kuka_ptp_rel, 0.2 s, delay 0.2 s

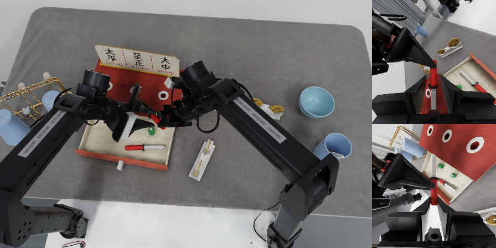R joints 41 106 97 -55 -36 24, 276 54 192, -13 68 -73, 36 -65 -67, 16. L joints -14 84 64 -39 51 110, 295 87 187, 11 -83 -55, -63 38 -68, 32. Camera -1 -8 876, 38 0 -92, 5 -100 2

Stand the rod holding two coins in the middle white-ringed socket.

R: PTP_REL {A1 -0.87, A2 -5.36, A3 -5.41, A4 0.28, A5 6.20, A6 1.53}
R: GRIP(0.0)
L: PTP_REL {A1 2.71, A2 -0.03, A3 2.44, A4 -5.83, A5 1.01, A6 4.15}
L: GRIP(33.5)
